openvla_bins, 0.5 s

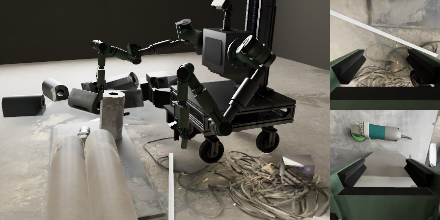R -420 -79 2112, -10 94 32, -25 -33 91, 75. L 68 157 1475, -3 94 34, -34 -33 88, 75. Camera 956, 0 -94 -34

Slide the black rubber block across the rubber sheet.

127 135 116 129 106 121 255 128 128 128 128 128 128 255
